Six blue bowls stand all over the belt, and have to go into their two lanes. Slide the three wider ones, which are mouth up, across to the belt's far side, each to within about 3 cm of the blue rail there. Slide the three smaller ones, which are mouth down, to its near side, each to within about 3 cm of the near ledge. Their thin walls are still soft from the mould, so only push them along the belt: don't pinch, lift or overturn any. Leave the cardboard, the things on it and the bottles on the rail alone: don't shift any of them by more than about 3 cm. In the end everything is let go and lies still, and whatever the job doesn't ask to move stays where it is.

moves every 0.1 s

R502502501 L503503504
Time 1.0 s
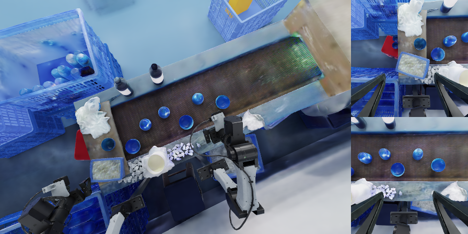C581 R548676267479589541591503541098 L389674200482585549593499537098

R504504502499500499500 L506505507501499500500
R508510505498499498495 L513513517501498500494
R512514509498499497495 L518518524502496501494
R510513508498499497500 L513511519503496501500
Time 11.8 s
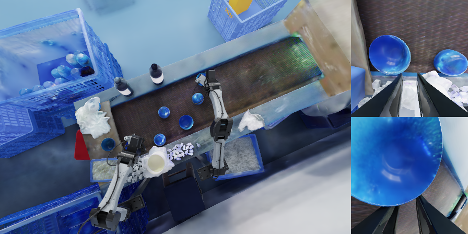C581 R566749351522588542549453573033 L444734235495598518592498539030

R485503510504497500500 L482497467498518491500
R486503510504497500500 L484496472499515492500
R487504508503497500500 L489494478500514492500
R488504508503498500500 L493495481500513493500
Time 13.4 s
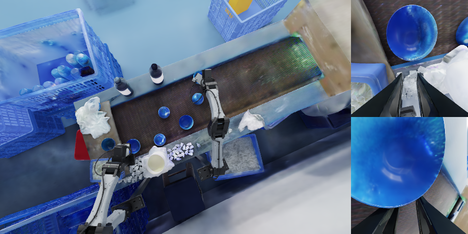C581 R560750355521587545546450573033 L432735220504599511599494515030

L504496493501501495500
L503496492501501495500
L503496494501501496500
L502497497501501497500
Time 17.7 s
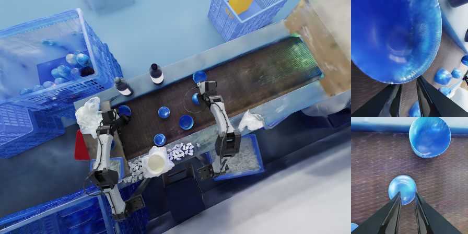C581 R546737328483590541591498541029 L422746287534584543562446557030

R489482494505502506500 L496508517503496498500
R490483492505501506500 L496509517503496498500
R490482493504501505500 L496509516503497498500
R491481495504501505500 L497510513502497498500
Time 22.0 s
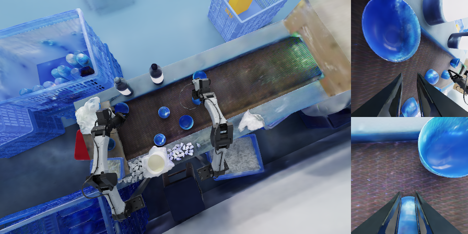C581 R538750337478588543592504539029 L420734290532581549558442557032

R517496457492501495500 L504468479500503504506
R520489454492500495500 L501469476500503505500
R517487462494500495500 L501471477501504506500
R519487463494500495500 L498467474502505507505
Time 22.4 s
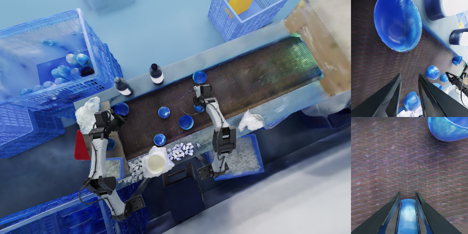C581 R541751324481592534592505538029 L420731284530583547560445558037

R521487462494500495500 L495464471503506509505
R520487465494499495500 L495467472502505508500
R521488462494499495500 L491464469502505509505
R521489460494499494500 L488464466502505510505
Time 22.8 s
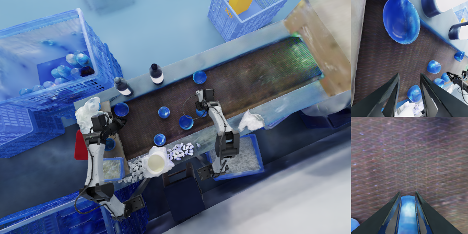C581 R546751313483595528593505538029 L419724277528585545566449555044

R519490463494499495500 L489470466501505509500
R517489467494499495500 L488468463501505510506
R516490470495498495500 L487466462502506511506
R514490474496498496500 L490471465501505510500
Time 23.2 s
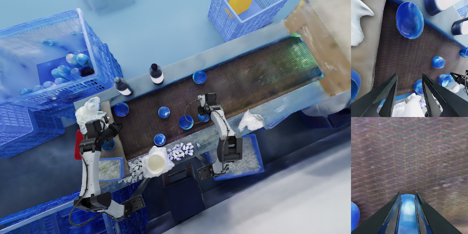C581 R550751304486597522593505537029 L415718268523587544571454553050

R513490476497498496500 L489469464501505510506
R512489480498499497500 L488469461501505511506
R510490483499499497500 L490475464500505509500
R509490485 L489472461501505510505
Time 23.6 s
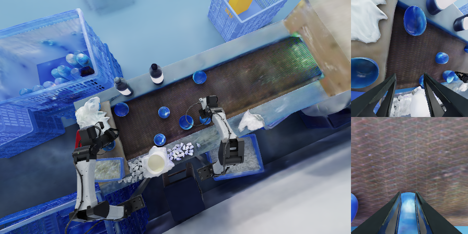C581 R552751299487597519593505538029 L412712259518588544576460551057

R509490486 L488470460501505511505
R508490488 L491476464500505509500
R508490490 L489473462501505510506
R508489491 L488474459501505510506
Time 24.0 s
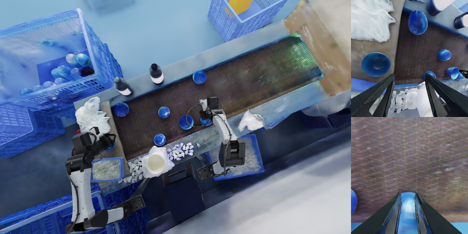C581 R553751297487597518593505538029 L408706251512589544580465548064

R507490492 L491479462500504509500
R507486494 L490475461500505510506
R505482497 L489474460501505511506
R505482497 L491480463500505509500
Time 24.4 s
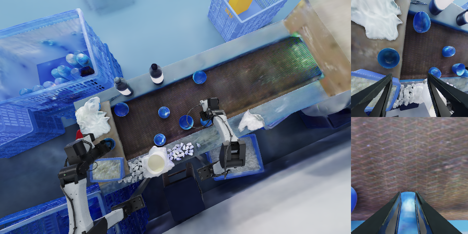C581 R553751296488597518593505538029 L404700242507589544584471546071

R504468500502499499500 L491479461500504509505
R503455503503499499500 L491478461500504510505
R502449505504499500500 L492481462499504509500
R500448502504499500500 L491478458500504510506
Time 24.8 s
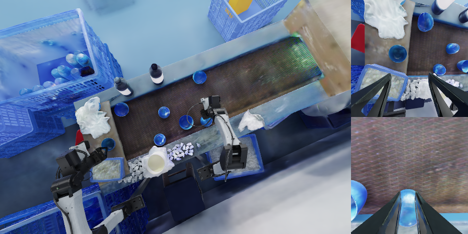C581 R553742298487597522593504538029 L401694233501589545587477544077

R498452494 L489477456500505510506
R498464490 L492482461500504509500
R491475479497499499500 L492480460500504509506
R484484470495498499500 L492481458500505510506
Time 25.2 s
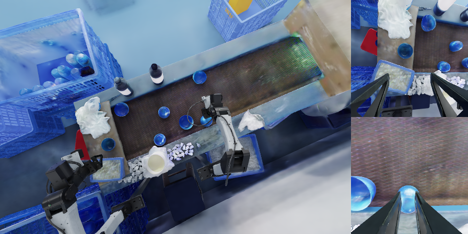C581 R552734298487597522592504538029 L397687224495588547589483542085

R483488470495498499500 L493485463499504509500
R481493464494499499500 L494485464499504508505
R481495460494500499500 L495486466500504508505
R478497455493500498500 L494485465500504508500
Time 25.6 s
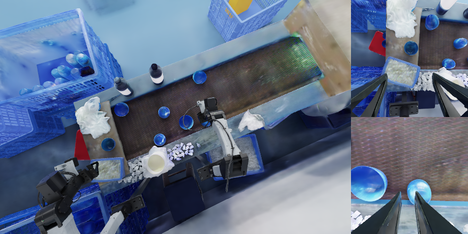C581 R544734288486598516591506541029 L393683215490588547591488541091

R483494464495500498500 L496487471500504507500
R484494465495501498500 L499488473500504507505
R484495463494502498500 L499489475500504506505
R482497459493501498500 L497487474500503506500
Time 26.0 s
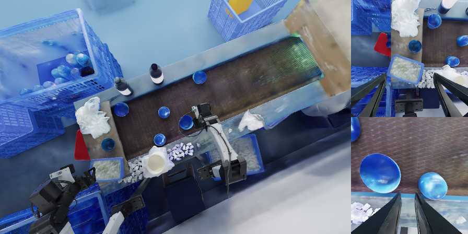C581 R537734279487599511590508542029 L391680209487587547592492539095

R484496463494501498500 L498487476501503506500
R488495468495502498500 L501487479502503506500
R492495472496502498500 L502487483502504505500
R493495474496502498500 L502488485502503505500
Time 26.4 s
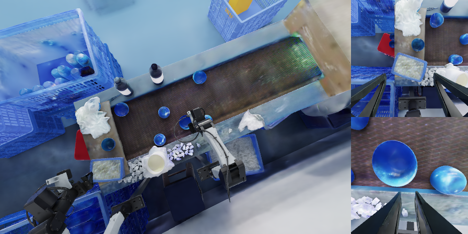C581 R531735271487599506590509542029 L389678205485587547592495539095

R495495476497501498500 L502489486502503504500
R497495480497501498500 L503489488502503504500
R499495481497501498500 L503489488503502504500
R501494485 L504489490503502504500
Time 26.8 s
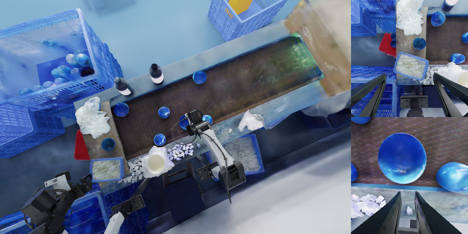C581 R528735268487599504590510542029 L388677203484587547592497538095

R501494485 L504489490503502504500
R500494484 L504490491502502504500
R499494483498500499500 L503490490502502503500
R500494484 L503490490503502503500
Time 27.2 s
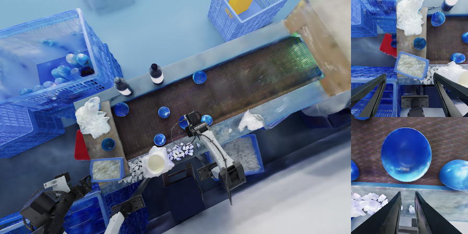C581 R527736266488599503591510541029 L388677202483587547593497538095

R502494487 L503491491503502503500
R503494489 L505492493503502503500
R503494490 L507492494503502503500
R503494490 L507493495502502502500
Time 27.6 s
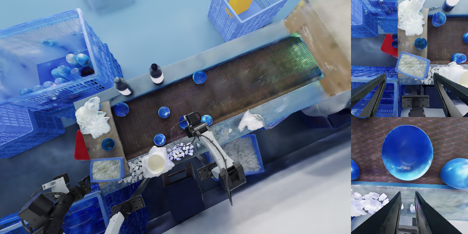C581 R527735265488599503591510541029 L388676201482586547592498538095

R503495491 L506493495502502502500
R503497494 L505494495502502502500
R502499497 L504497497
L503500499
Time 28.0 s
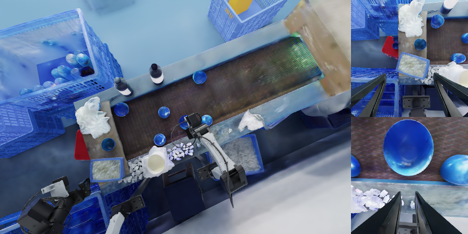C581 R528734263488599502591510541029 L389674199481585550593499537095

L501503501
L500504501
L500504501
L500504501
L500503501
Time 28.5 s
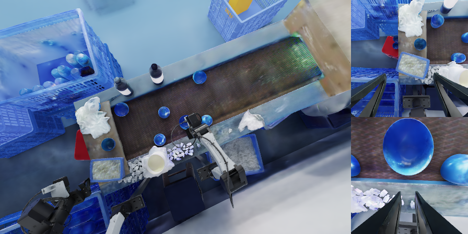C581 R528734262488599502591510541029 L389674199481585549593499537095

L500502501
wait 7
R500504501
R499507501
R499516501
R499525502
R499531503
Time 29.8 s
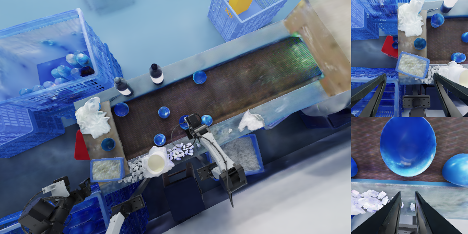C581 R528738262488599501591510541029 L389674199481585549593499537095

R498531505
R495523510
R493515515
R488509522501503502500
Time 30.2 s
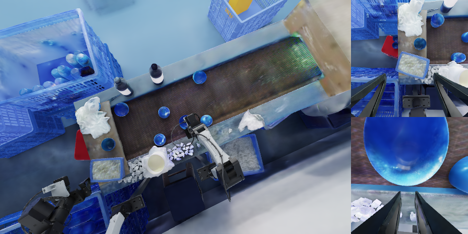C581 R527745263489599500591510541029 L389674199481585549593499537095

R484505528500505503500
R478502537500508506500
R477502539499511507500
R477504539498512509500
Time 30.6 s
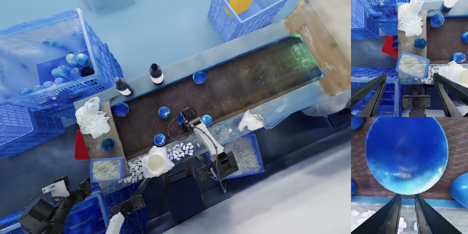C581 R521745274486599501593513535029 L389674199481585549593499537095

R478504538497513509500
R480504539496514509500
R480504540496514509500
R481505538496514509500
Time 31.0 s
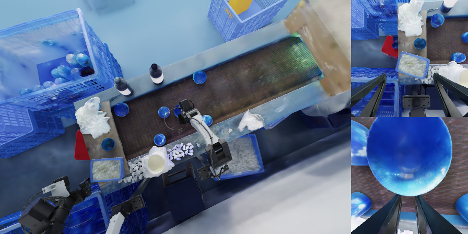C581 R514746287479598503595520524029 L389674199481585549593499537095

R483506536495513509500
R485506536495513509500
R485506537495513509500
R486506538496513509500
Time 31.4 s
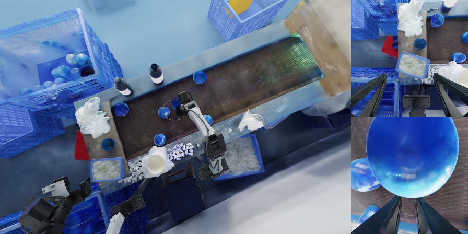C581 R508747300471596504595528512029 L389674199481585549593499537095

R487507538495513509500
R488507538495513509500
R490508538496513509500
R492508537496513509500
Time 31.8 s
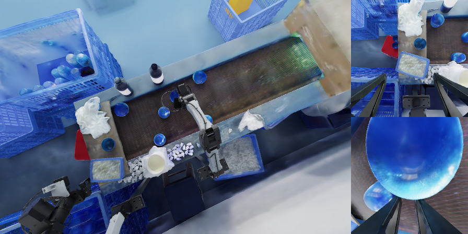C581 R504748313464593507593536501029 L389674199481585549593499537095

R493508534497512508500
R496508526497510507500
R498507521498508506500
R499507518499507506500
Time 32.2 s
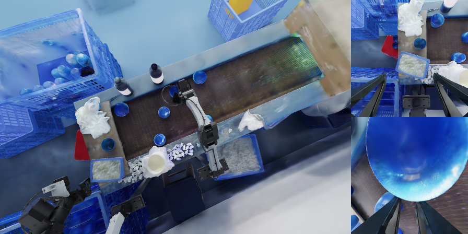C581 R501748321460591511591541493029 L389674199481585549593499537095

R499506519500507505500
R500506517500506505500
R500506518501505504500
R501506517501504504500
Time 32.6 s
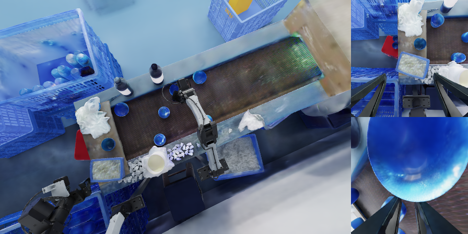C581 R501748325458590513589543488029 L389674199481585549593499537095

R501506517502504504500
R501506516501504504500
R501506515501503503500
R502506515501502503500
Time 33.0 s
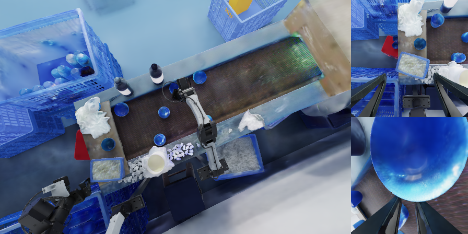C581 R500748328457589516588545487029 L389674199481585549593499537095

R503507512500502502500
R504507508
R504508506
R505508504
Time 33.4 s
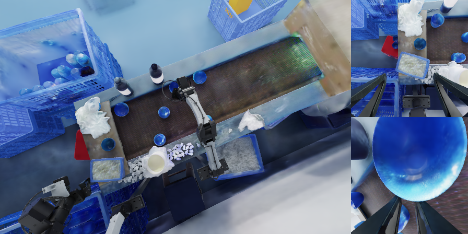C581 R500747329457588517588546487029 L389674199481585549593499537095

R505508504
R504508504
R504508505
R504507504
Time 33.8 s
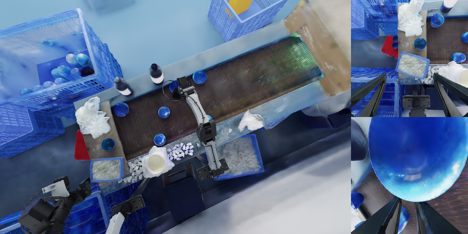C581 R500749330456588517588546486028 L389674199481585549593499537095

R503505503
R501502501
hold
R498499500
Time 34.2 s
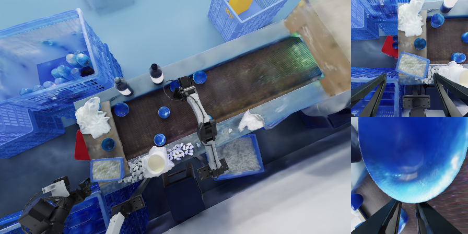C581 R502750330456588516587546485028 L389674199481585549593499537095

R498499500
R498499500
R498499500
hold
R499495499
R499490498
R499477494502500500500
R499464490
R500449486503500500500
R499434485505500501500
R498436485506499500500
